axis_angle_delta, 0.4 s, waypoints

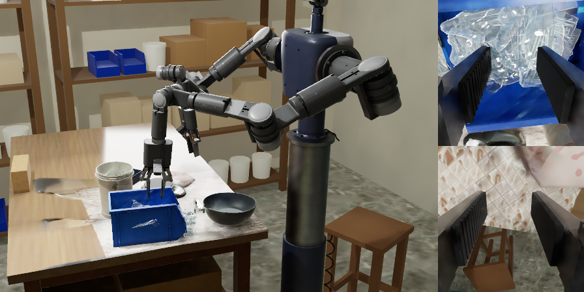R 404 -229 154, -15 -1 -99, 18 -98 -2, 38. L 645 127 161, 7 -11 -99, 98 -18 9, 38. Camera 973 1687 908, -31 -89 -34, -94 33 0

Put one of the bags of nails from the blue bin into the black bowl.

right position: 0.0 0.0 0.0; gripper: 4.0
left position: 4.6 -1.9 -3.6; rotation: -0.80 -0.35 0.49 8.3; gripper: 4.0
